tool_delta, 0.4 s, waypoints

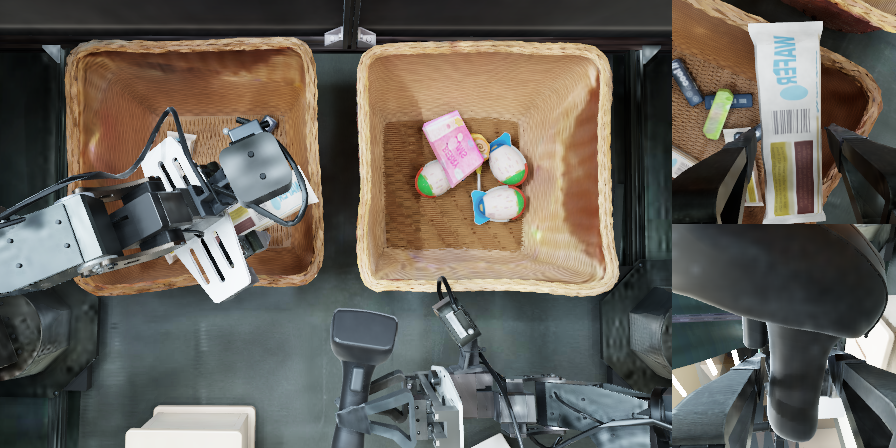R 11 561 -169, -100 2 -1, 2 100 0, 38. L -92 563 35, 38 92 12, 49 -9 -87, 44. Camera 801, 0 100 5, 100 0 0

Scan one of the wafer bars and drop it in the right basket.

R500500500500500500462 L601628442460524531489
